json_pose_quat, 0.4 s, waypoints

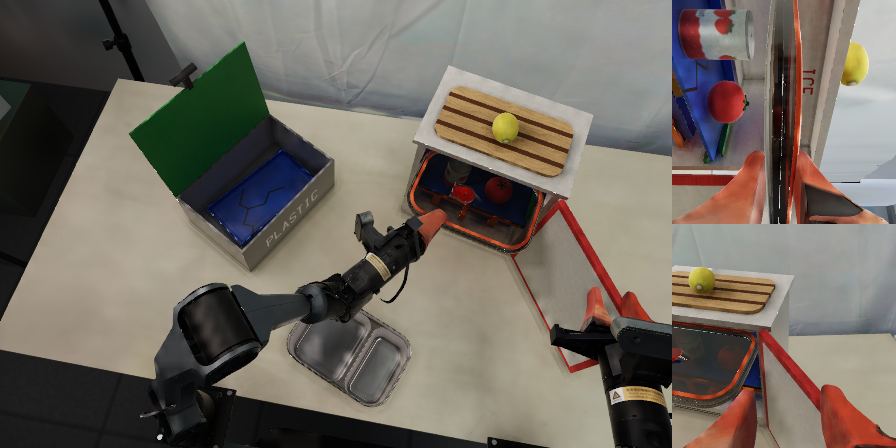R 219 -294 355, 95 -3 -30, -3 -100 2, 36. L 369 -77 216, 76 -65 1, -1 0 100, 14. Camera -19 33 970, 42 7 -90, 17 -99 0
{"right": {"position": [0.219, -0.294, 0.355], "rotation": [0.016, 0.807, -0.004, 0.591], "gripper": 0.036}, "left": {"position": [0.369, -0.077, 0.216], "rotation": [0.643, 0.639, 0.295, 0.300], "gripper": 0.014}}

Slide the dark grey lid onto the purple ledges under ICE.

{"left": {"position": [0.431, -0.094, 0.217], "rotation": [0.643, 0.642, 0.296, 0.294], "gripper": 0.000}}
